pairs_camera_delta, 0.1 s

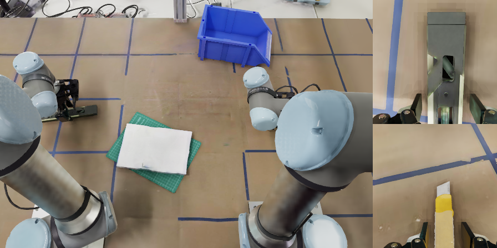R 362 2 1006, 48 48 73, -23 87 -43, 44. L -471 -46 1014, -1 43 90, 18 89 -42, 62. Camera 916, 1 -43 -90

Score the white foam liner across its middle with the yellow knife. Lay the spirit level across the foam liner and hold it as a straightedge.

R: position x=+0 y=-2 z=-2 rotation rx=+0.4 ry=+0.0 rz=+0.0 grip=-40 | L: position x=+0 y=+0 z=+0 rotation rx=+0.0 ry=+0.1 rz=+0.1 grip=-40
